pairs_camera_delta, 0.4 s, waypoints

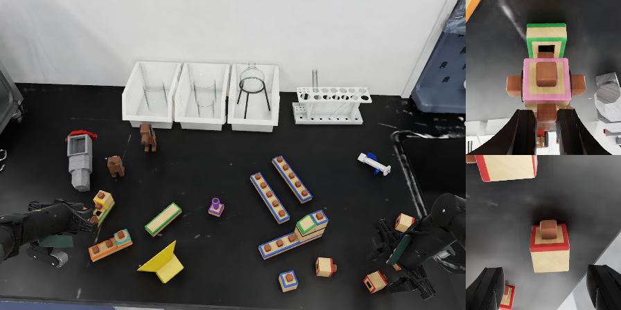R 320 247 715, -27 68 68, 35 73 -59, 55. L -352 130 790, 22 -4 98, -94 -27 20, 13. Camera 766, 0 -65 -76

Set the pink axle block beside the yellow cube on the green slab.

R: position x=+0 y=+0 z=+0 rotation rx=+0.0 ry=+0.0 rz=+0.2 grip=+1 | L: position x=-2 y=+9 z=+13 rotation rx=-1.7 ry=+0.6 rz=-0.8 grip=-13
